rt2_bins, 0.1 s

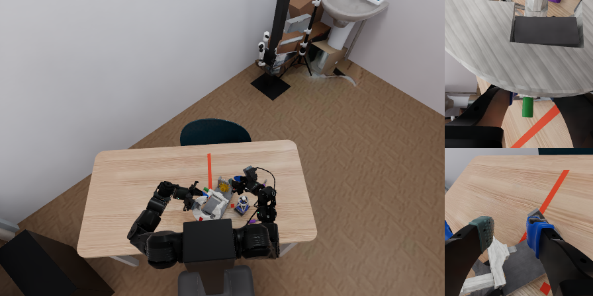R 325 -116 206, 59 70 -40, 51 -71 -49, 34. L 258 23 168, -7 -88 -46, -49 43 -76, 24. Camera -162 -38 1334, 50 -3 -86, -8 -100 -1

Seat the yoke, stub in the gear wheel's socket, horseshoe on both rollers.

0 127 120 126 122 117 126 165 129 128 126 129 129 128 255
